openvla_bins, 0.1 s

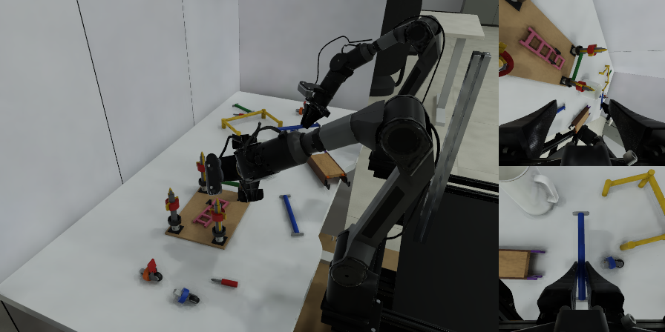R 187 -142 1261, -49 81 34, -27 -51 82, 11. L -9 10 884, -8 7 99, -12 -99 6, 91. Camera 643, 0 -84 -55

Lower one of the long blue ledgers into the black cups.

126 126 122 125 129 131 0 128 126 130 126 128 133 185
